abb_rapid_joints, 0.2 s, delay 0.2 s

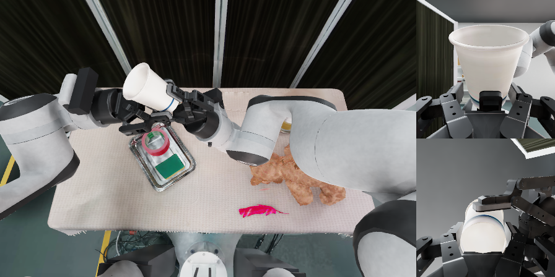R joints -22 22 40 -138 118 58 -111, 420 85 468, -2 58 82, -2 82 -58, 58. L joints -20 -9 32 -144 -89 75 89, 424 76 452, 2 -97 26, -100 -2 0, 64. Camera 188 -22 846, 36 2 -93, 4 -100 -1
T_ROB_R: MoveAbsJ [-22.1,22.3,40.3,-138.0,118.4,57.6,-110.6], vmax, fine, tool0;
T_ROB_R: g_MoveTo 57.9;
T_ROB_L: MoveAbsJ [-19.9,-9.2,32.3,-143.9,-89.4,75.4,89.4], vmax, fine, tool0;
T_ROB_L: g_MoveTo 63.9;

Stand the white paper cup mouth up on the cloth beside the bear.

T_ROB_R: g_MoveTo 57.6;
T_ROB_L: MoveAbsJ [-18.0,-12.7,32.7,-143.1,-87.7,75.3,85.3], vmax, fine, tool0;
T_ROB_L: g_MoveTo 64.0;
